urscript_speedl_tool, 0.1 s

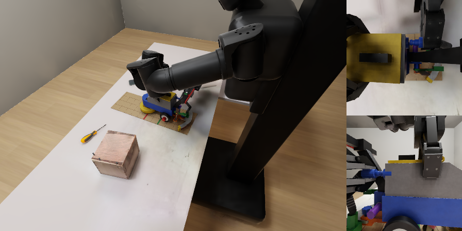R 58 698 785, -43 1 -90, 0 100 1, 19. L -71 702 813, 0 100 1, -45 1 -89, 80. Camera 851, 0 73 68, 100 0 0

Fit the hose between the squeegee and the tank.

speedl(in_tool([0.012, -0.004, -0.004, 0.00, 0.00, 0.00]), a=5) # right
rq_move(255) # right
speedl(in_tool([0.000, 0.000, 0.000, 0.00, 0.00, 0.00]), a=5) # left
rq_move(161) # left
